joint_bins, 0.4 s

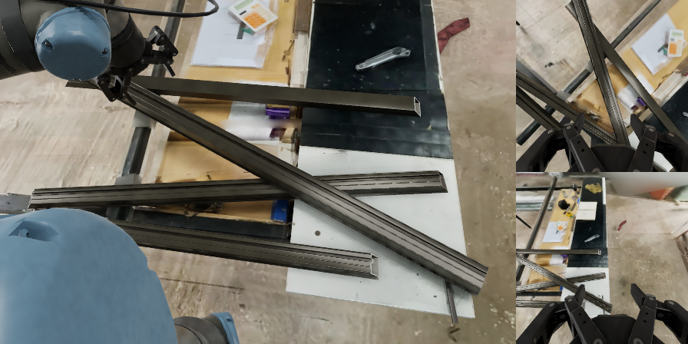R joints -72 -53 -111 -77 82 15, 375 -308 501, 52 0 -85, 1 -100 0, 88. L joints -67 -89 -110 -66 84 -22, 512 296 274, 15 -5 -99, 70 -70 14, 87. Camera 75 0 809, 45 11 -89, 12 -99 -6

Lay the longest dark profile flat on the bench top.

128 128 128 128 128 128 255 108 96 128 145 139 68 255
